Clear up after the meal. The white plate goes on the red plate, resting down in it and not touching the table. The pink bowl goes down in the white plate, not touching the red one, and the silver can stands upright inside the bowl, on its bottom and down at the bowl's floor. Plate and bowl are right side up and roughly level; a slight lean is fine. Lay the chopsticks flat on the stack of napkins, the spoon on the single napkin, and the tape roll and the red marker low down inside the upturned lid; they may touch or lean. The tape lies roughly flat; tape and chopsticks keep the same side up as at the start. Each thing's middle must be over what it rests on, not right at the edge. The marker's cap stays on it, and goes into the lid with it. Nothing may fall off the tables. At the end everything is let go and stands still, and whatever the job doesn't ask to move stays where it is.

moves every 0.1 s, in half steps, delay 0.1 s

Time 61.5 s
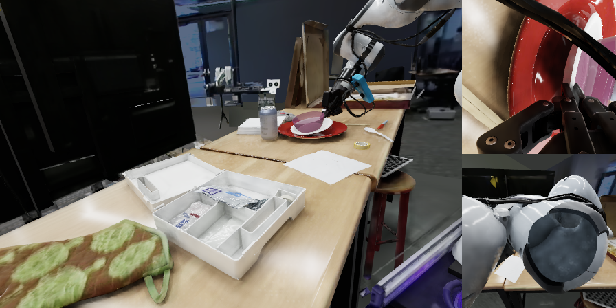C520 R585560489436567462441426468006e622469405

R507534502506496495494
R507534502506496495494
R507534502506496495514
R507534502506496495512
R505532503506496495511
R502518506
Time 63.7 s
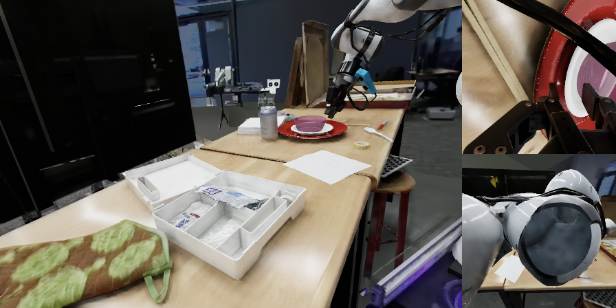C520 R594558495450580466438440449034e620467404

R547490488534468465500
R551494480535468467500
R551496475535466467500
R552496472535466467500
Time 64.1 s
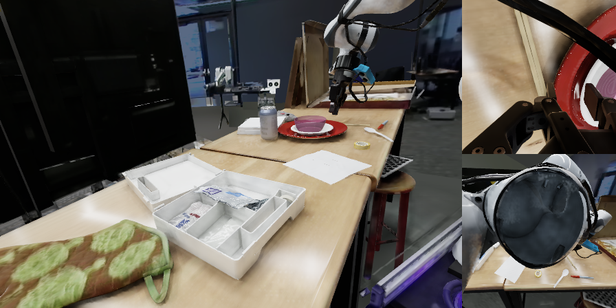C520 R600557498469592475440460431036e616462400

R549496469532468469500
R542494466529472472500
R535494467524476476500
R524494466518482483500
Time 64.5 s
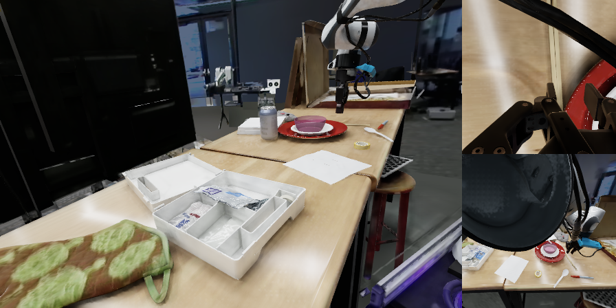C520 R606558498485598487446481418036e613455394

R521494468514484486500
R522494473514484486500
R524496476516484485500
R523494477518482483500
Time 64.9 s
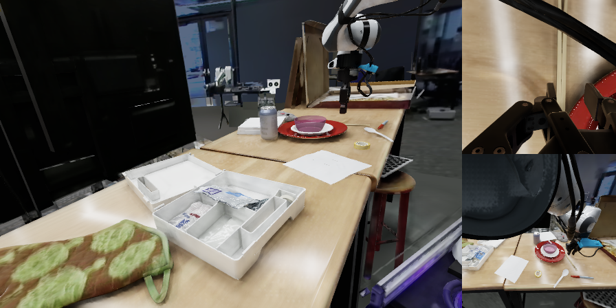C520 R610558497493599493451490413036e613451389

R517494476514484486500
R510492474510488490500
R506492475506492495500
R503492478505496496500
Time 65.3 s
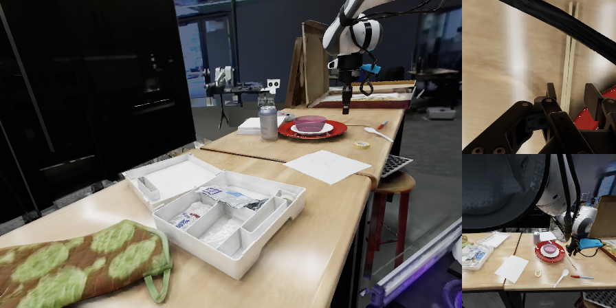C520 R612558497498600498456497410036e612449387

R504492479505496496500
R503492482505496496500
R501492482503496498500
R499494483
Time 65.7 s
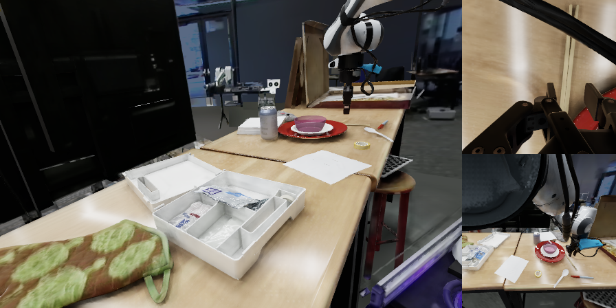C520 R612558496499600499456499410036e612448385

R500494487
R501498492
hold
hold
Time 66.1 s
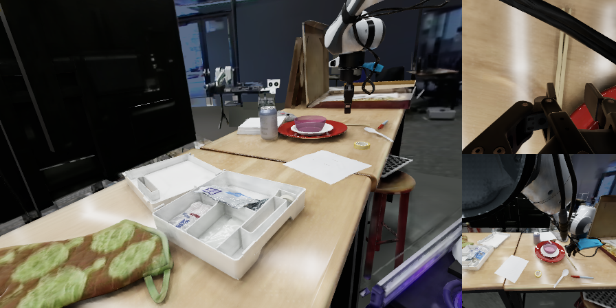C520 R612557494499600500457500410036e612446383

R501502504
R499502506
R499502506
R499502506
R499502506
R499502506
R499502506
R499502506
R499502506
R499502506
R499502506
R499502506
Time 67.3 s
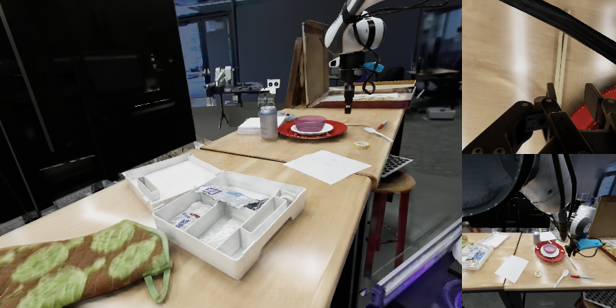C520 R612557494500600500458500409036e613446383

hold
hold
hold
hold
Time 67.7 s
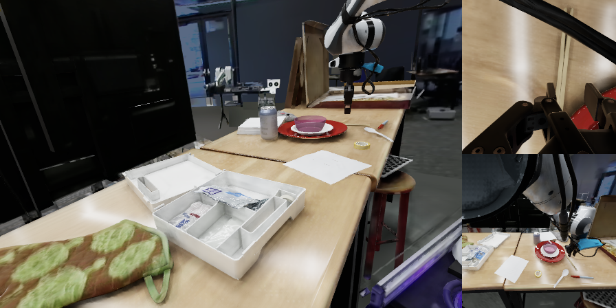C520 R612557494500600500458500409036e612447384

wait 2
R502520499500504500500
R503542500500506500500
R503562500500506500500
R501574502500506500500
R499568498500506500500
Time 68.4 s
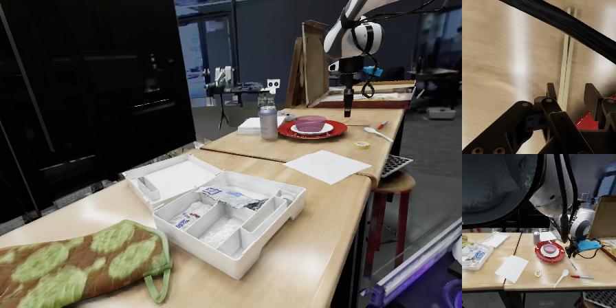C520 R613562495500600500457500410036e612448386

R498554497501506502500
R498534497501506502500
R496520495504506502500
R496510495504506502500
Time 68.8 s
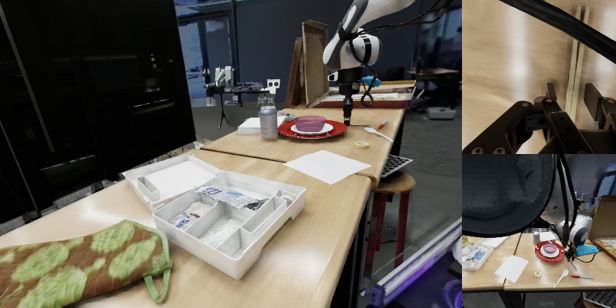C520 R613570495501600499458499409036e612451390

R495510494502506503500
R497510492501506502464
R495510491501506502464
R495510491501506502468
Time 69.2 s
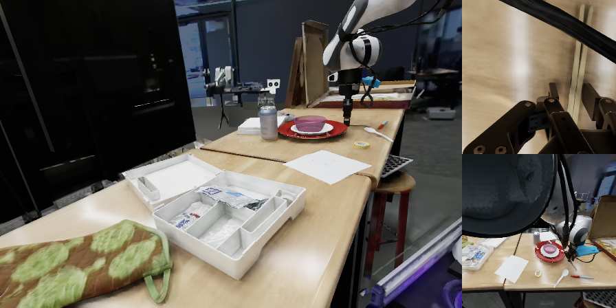C520 R613570496501600500457500409026e612452390

R494506487500506503479
R494506487500506503488
R494506487500506503488
R494506487500506503488
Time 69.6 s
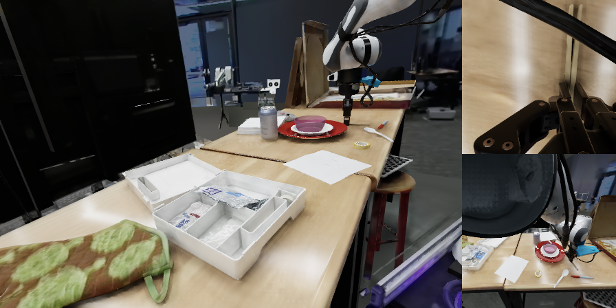C520 R613570496501600500457500410011e612452390

R494506487500506503490
R494506487500506503490
R496506485
R497506487
R508488507
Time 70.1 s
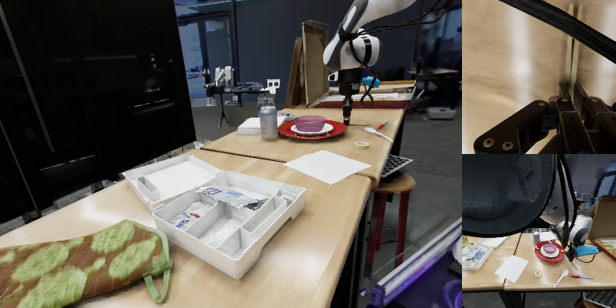C520 R613570496500600500456500410011e612451390

R518472526
R520442528
R518412529
R514422524
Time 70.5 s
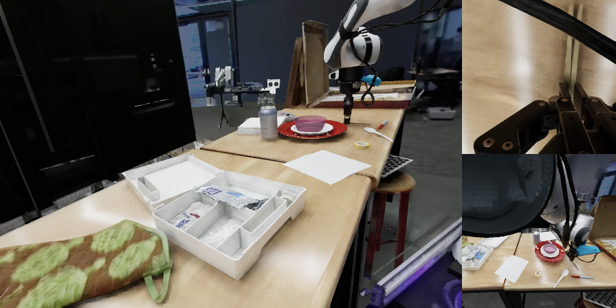C520 R614568497500600500454500411011e612451389

R510440515
R509462508
R508478504
R508482504
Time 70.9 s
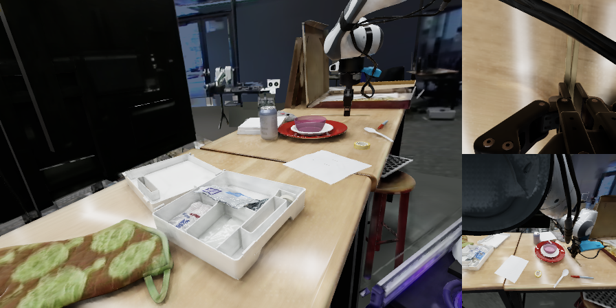C520 R614561499500600501454500411011e612450388

R507484505
R507488505
R502494503
hold
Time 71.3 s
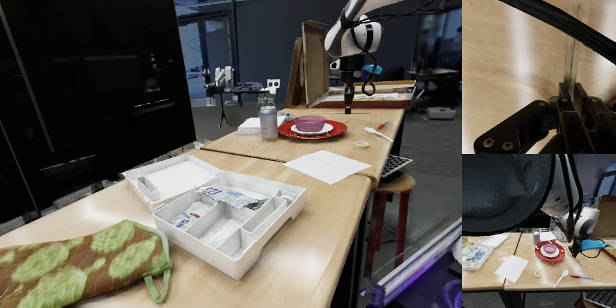C520 R615559499499600500454500411011e613450388

hold
hold
hold
hold
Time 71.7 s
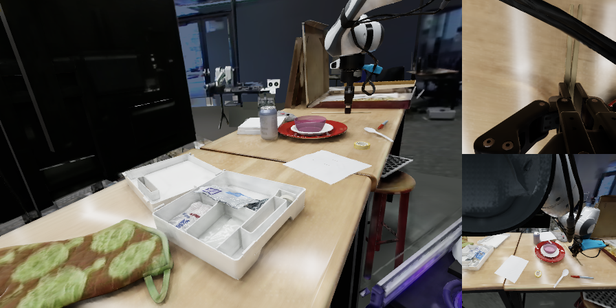C520 R615559500499600500455499411011e613450388

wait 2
R476496502502506499490
R448490505502512499490
R421484507502518499490
R405480509500524497490
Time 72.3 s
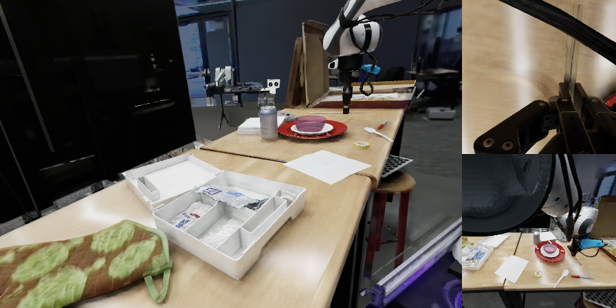C520 R612558500499600500454499411011e612450388

R401478507500524497490
R402478509500526497490
R403482510500528497490
R409484511500528497490
